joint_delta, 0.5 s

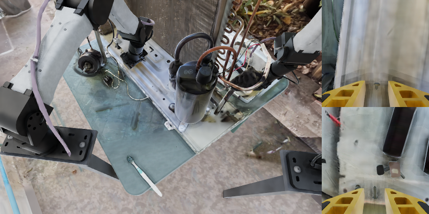R joints 0 161 75 7 -15 -51, 394 -267 35, 19 26 -95, 79 -62 -1, 21. L joints -14 172 106 -18 -22 -65, 461 259 30, 19 34 -92, 80 -60 -6, 23. Camera -89 7 722, 44 12 -89, 13 -99 -7

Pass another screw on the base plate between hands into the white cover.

R500500500500500500501 L500503498501502499489
